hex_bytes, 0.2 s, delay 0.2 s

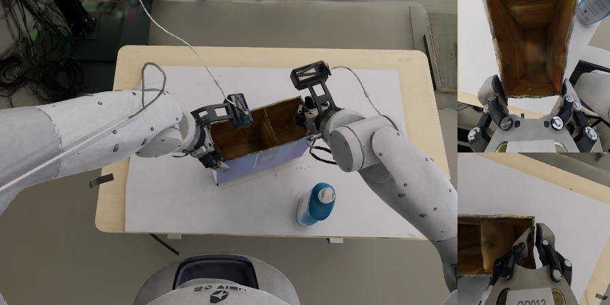R 176 704 336, -22 75 63, 94 0 34, 6. L -24 707 244, 41 90 14, 33 -1 -94, 109. Camera 882, 0 95 31, 100 0 0

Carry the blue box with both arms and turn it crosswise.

7B189F7C46F080C93BFFF88E70684874C7F7965397
